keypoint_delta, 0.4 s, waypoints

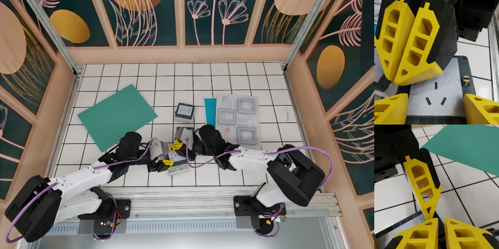R -51 818 355, -89 40 23, 26 4 96, 6. L -73 829 318, 86 46 21, 25 -2 -97, 50. Camera 933, 0 87 49, 100 0 0

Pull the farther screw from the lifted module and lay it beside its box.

R502479501499498502496498494 L499501500500499507502498496
